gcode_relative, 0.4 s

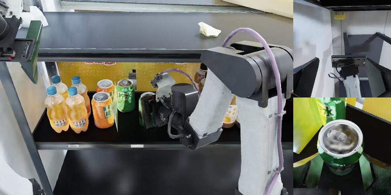R 387 -14 63, 82 54 -20, 55 -84 1, 66. L 190 272 308, 44 -2 -90, -2 -100 1, 87. Camera -246 -4 566, 81 0 -58, 0 -100 0

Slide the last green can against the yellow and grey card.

T1 G91 G1 X-0.9 Y27.6 Z0.5 A0.3 B0.5 C11.9 S51.9
